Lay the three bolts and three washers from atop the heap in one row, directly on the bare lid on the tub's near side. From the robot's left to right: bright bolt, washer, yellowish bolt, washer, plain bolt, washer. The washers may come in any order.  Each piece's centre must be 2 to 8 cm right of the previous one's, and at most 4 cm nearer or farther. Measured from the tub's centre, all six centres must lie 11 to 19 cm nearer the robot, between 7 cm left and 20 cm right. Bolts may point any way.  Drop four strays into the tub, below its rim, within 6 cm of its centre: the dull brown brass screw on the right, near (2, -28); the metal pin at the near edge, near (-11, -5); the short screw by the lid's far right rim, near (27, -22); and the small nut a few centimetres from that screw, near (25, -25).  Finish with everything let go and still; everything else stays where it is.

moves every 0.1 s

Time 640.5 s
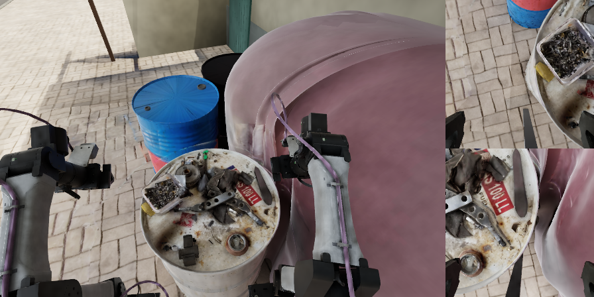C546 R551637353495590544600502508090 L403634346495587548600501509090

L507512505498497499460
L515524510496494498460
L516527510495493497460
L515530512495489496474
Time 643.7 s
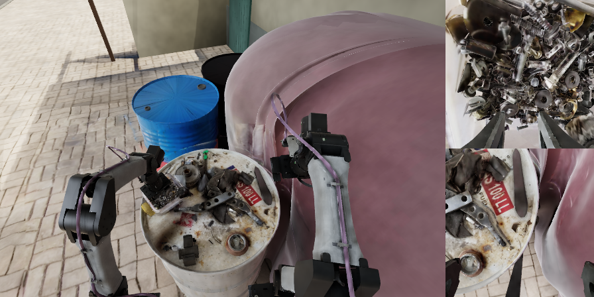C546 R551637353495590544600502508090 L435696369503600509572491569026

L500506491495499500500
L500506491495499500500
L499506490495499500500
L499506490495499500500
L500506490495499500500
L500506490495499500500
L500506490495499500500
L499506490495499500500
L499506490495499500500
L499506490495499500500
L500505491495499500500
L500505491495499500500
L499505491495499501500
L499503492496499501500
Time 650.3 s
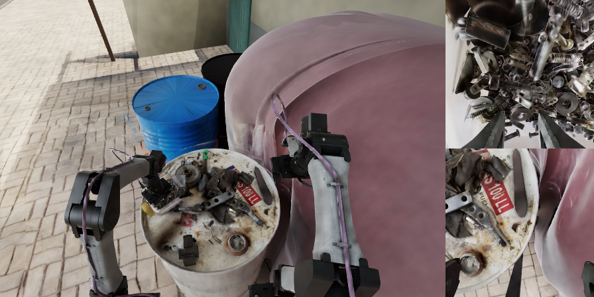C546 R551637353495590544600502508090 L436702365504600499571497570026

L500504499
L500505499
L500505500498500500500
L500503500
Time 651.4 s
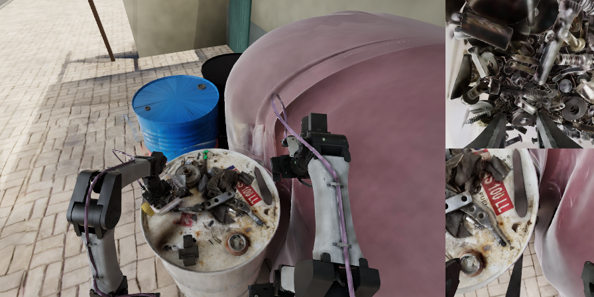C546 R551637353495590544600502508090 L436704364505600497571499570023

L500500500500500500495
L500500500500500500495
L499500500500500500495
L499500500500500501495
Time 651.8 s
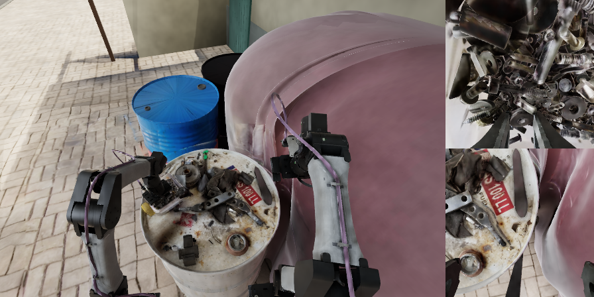C546 R551637353495590544600502508090 L436704364505600497571499570018

L499500500500500501495
L500500500500500501495
L499500500500500500508
hold
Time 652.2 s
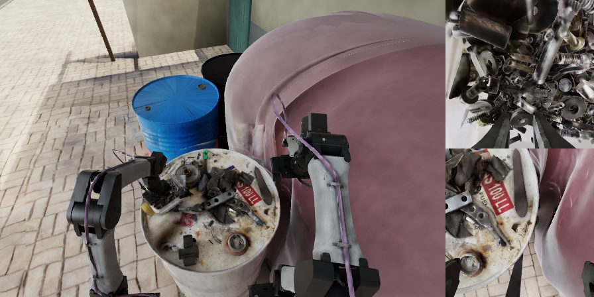C546 R551637353495590544600502508090 L436704364505600497571499570018

hold
hold
L500479500500502501506
L500458500501504502500
L511443495502507502500
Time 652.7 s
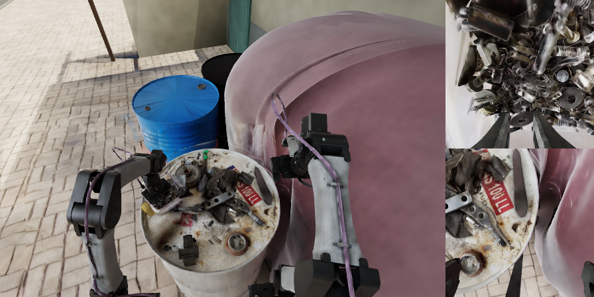C546 R551637353495590544600502508090 L436700364505600495572500570018

L522435487504509502500
L532449477504510502500
L536466474503508502500
L534482474503505502500
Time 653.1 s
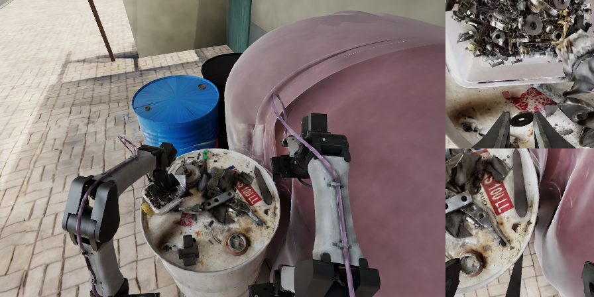C546 R551637353495590544600502508090 L448687359504600496580499560018

L521491482502502503500
L521492482503501502500
L525490484505501502500
L530489481506502502500
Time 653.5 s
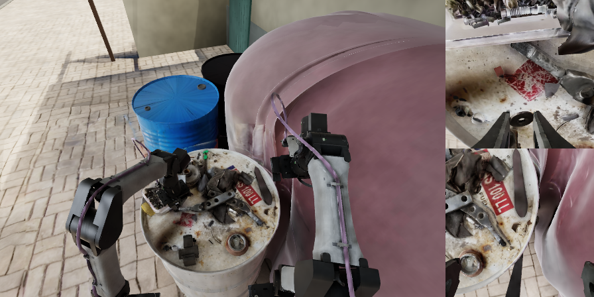C546 R551637353495590544600502508090 L457688352501600494583502556018

L525489486506502501500
L525489487506501500500
L526490487506501500500
L532491484507502500500
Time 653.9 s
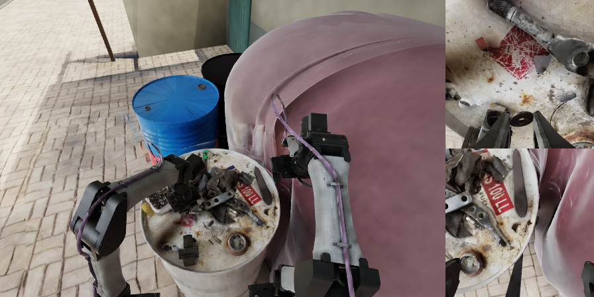C546 R551637353495590544600502508090 L467687345499600495586503551018

L526491487506501500500
L520504492507501500500
L516517496507501500500
L516526497507502500500
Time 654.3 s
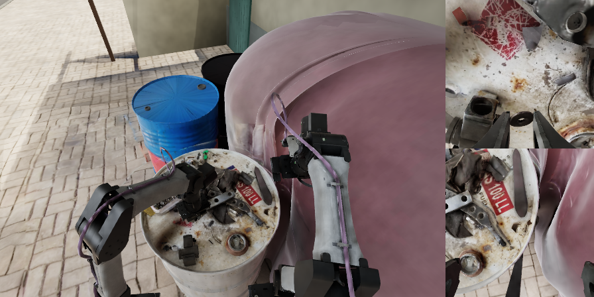C546 R551637353495590544600502508090 L473691340497600496588504547018

L515533501507504499500
L511539507507504499500
L505532510506503499500
L505525512507503498500
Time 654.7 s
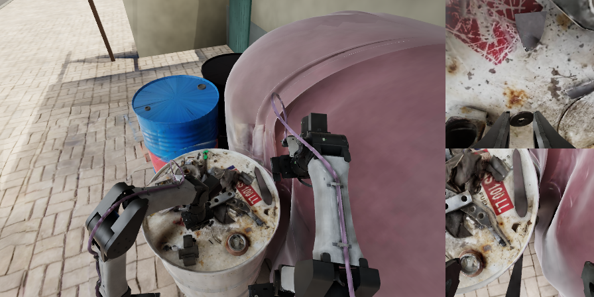C546 R551637353495590544600502508090 L475703337496600496590506544018

L506519513507503498500
L505516511507502498500
L504514510506502499500
L502508508505501499500
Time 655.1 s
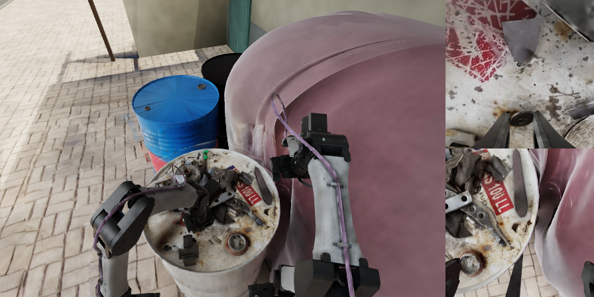C546 R551637353495590544600502508090 L476708339497600498590504543018

L503502508505501499500
L502500507504501499514
L501500506504501499509
L501500505504501500500
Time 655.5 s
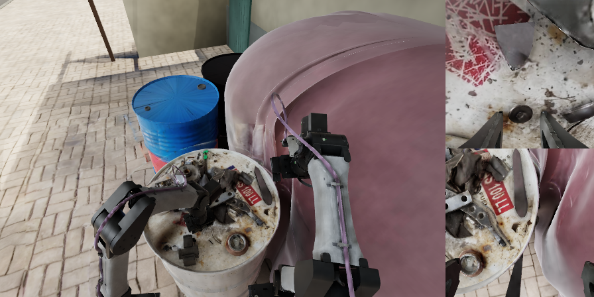C546 R551637353495590544600502508090 L476709339498600499590503543028

L500500505503501500500
L500499505503501500500
L500499505503501500500
L501499505503501500500
L501482505503501500500
L500466505503500500500
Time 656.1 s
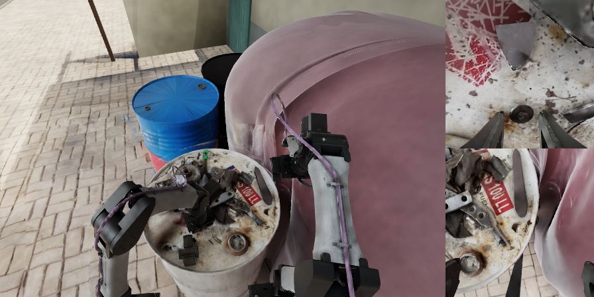C546 R551637353495590544600502508090 L476708339497600498590503543027

L500446506504500499500
L500430508505500498500
L489434514505500498500
L476447519503500500500
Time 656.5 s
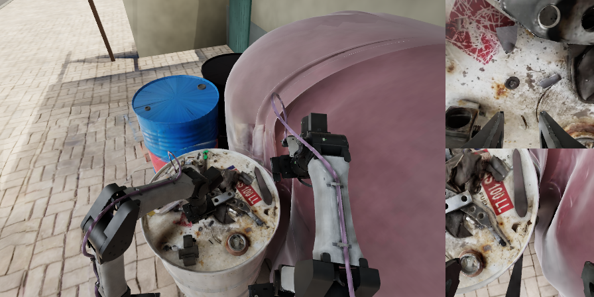C546 R551637353495590544600502508090 L477692343500600502590499543027

L468466518
L465479521501500502495
L467484523502502501495
L468487527504502499492
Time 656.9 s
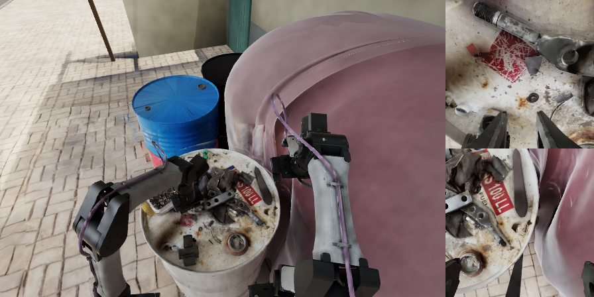C546 R551637353495590544600502508090 L466688349498600499589503546022

L468488531505502499493
L468489533505503499495
L471490533504503499500
L470492533504503499500
